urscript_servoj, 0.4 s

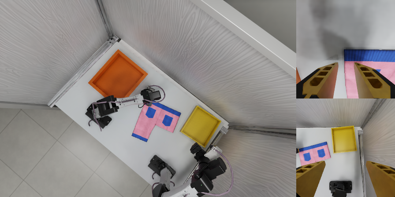R joints -14 76 98 -83 -5 -11, 274 -358 319, 50 -2 -86, -2 -100 1, 94. L joints -35 116 81 -55 1 -50, 307 95 30, 1 -1 -100, 26 -96 1, 34. Camera 235 24 1254, 8 6 -100, 63 -78 0
servoj([-0.2362, 1.3262, 1.7129, -1.4434, -0.0937, -0.1907]) # right
rq_move(0) # right
servoj([-0.6086, 2.0189, 1.4137, -0.9538, 0.0095, -0.8720]) # left
rq_move(164) # left

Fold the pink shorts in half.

servoj([-0.6117, 2.0572, 1.4255, -0.9640, 0.0131, -0.8751]) # left
rq_move(161) # left
